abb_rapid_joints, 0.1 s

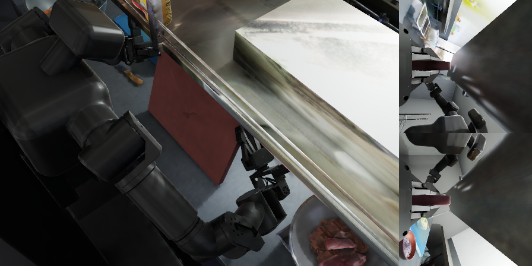R joints -20 -56 56 -78 -97 -25 85, 392 -236 266, 15 87 48, 95 0 -30, 24. L joints -15 52 -49 -82 89 -23 -78, 392 200 267, 15 -87 48, -95 0 30, 24. Camera -113 -656 1171, 36 45 -82, 78 -62 0
T_ROB_R: MoveAbsJ [-19.9,-55.8,56.2,-78.1,-96.9,-25.0,85.0], vmax, fine, tool0;
T_ROB_R: g_MoveTo 24.0;
T_ROB_L: MoveAbsJ [-15.2,52.5,-49.2,-82.0,89.4,-23.0,-78.4], vmax, fine, tool0;
T_ROB_L: g_MoveTo 24.0;

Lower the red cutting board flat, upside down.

T_ROB_R: MoveAbsJ [-22.2,-52.3,56.1,-73.4,-100.3,-18.8,84.5], vmax, fine, tool0;
T_ROB_R: g_MoveTo 0.0;
T_ROB_L: MoveAbsJ [-17.9,48.7,-49.2,-77.2,92.8,-17.3,-78.3], vmax, fine, tool0;
T_ROB_L: g_MoveTo 0.0;
